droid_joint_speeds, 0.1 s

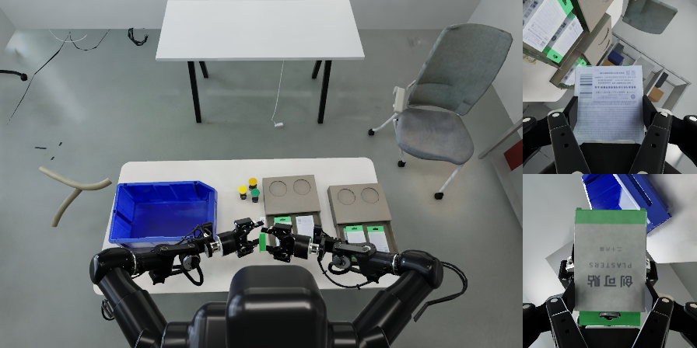R joints 71 -46 -19 106 7 21 21, 318 -14 258, 27 94 -21, -56 -3 -83, 72. L joints -66 37 13 -103 -15 -10 -17, 349 -11 238, 38 -89 -26, 57 0 82, 69. Camera 1 8 1275, 49 -2 -87, -1 -100 1

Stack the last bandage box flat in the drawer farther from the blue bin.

[-0.03, 0.00, 0.00, 0.02, -0.05, -0.02, 0.02, 0.23, 0.01, 0.01, 0.01, -0.03, 0.01, 0.02, -0.01, 0.00]
